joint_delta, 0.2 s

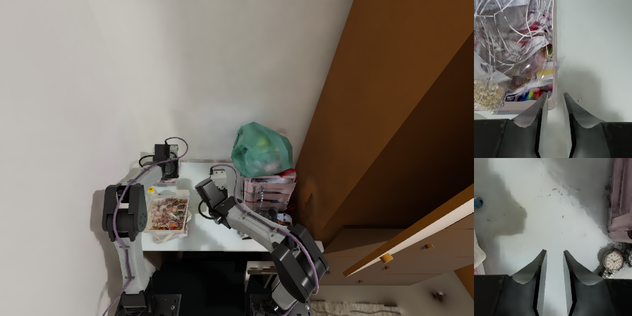R joints 44 91 64 -19 29 26, 343 1 142, 78 7 -63, 9 -100 0, 19. L joints 1 120 90 -17 1 2, 535 237 75, 68 0 -74, -1 -100 -1, 18. Camera -99 -61 866, 69 -1 -73, 0 -100 2

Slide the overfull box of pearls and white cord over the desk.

L500500506505503491499
